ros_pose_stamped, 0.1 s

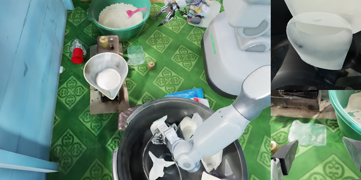R 381 -165 227, 73 24 -64, 31 -95 0, 72. L 360 512 98, 23 -55 -81, -80 -57 16, 100. Camera 483 774 1015, 2 -47 -88, -100 -5 1
right_pose: {position: {x: 0.3807, y: -0.1645, z: 0.2265}, orientation: {x: -0.894, y: -0.144, z: -0.419, w: 0.066}}
right_gripper: {position: 0.0717}
left_pose: {position: {x: 0.3597, y: 0.5123, z: 0.0982}, orientation: {x: 0.855, y: -0.414, z: 0.235, w: 0.205}}
left_gripper: {position: 0.0995}

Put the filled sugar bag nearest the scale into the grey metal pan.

right_pose: {position: {x: 0.3808, y: -0.1645, z: 0.2266}, orientation: {x: -0.894, y: -0.144, z: -0.418, w: 0.066}}
right_gripper: {position: 0.0723}
left_pose: {position: {x: 0.3616, y: 0.5084, z: 0.0921}, orientation: {x: 0.855, y: -0.414, z: 0.236, w: 0.205}}
left_gripper: {position: 0.1009}
